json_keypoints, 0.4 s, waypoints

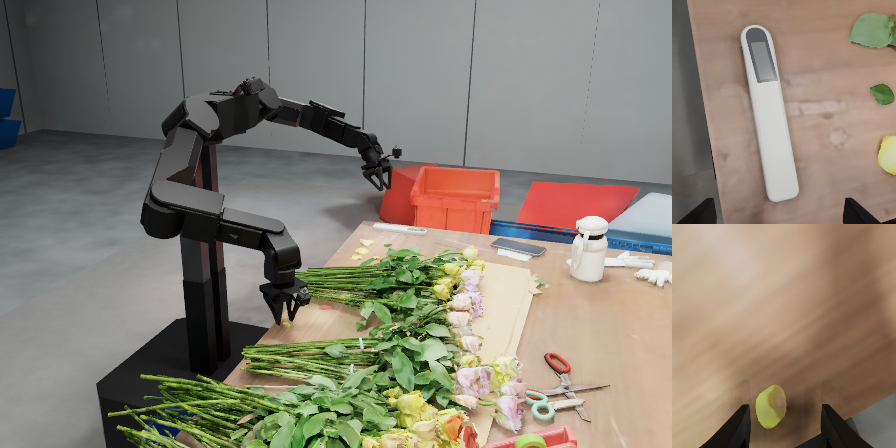R 380 -443 23, 1 -3 -100, -58 -81 2, 34. L 418 323 147, 46 -24 -85, -18 -97 17, 59. Camera 973 -1739 788, -31 89 -34, 94 33 0
{"right": {"points": [378.5, -439.6, 142.7, 395.5, -420.9, 22.3, 364.1, -464.6, 23.1]}, "left": {"points": [362.7, 351.5, 249.2, 411.3, 284.8, 153.6, 425.5, 361.3, 140.0]}}

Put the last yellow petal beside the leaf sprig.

{"right": {"points": [378.0, -433.6, 133.5, 393.1, -412.9, 13.3, 362.3, -456.8, 13.8]}, "left": {"points": [362.7, 351.4, 249.2, 411.4, 284.4, 153.7, 425.7, 361.5, 140.0]}}
